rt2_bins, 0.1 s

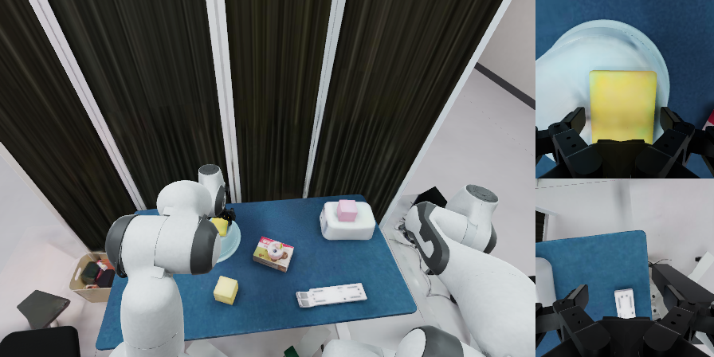R 312 -506 291, 0 0 -100, -100 1 0, 85. L 573 206 113, 0 1 -100, -2 -100 -1, 85. Camera -111 20 1106, 69 -2 -72, -1 -100 2

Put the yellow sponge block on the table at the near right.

0 128 128 128 128 128 128 0 128 128 128 128 128 127 69
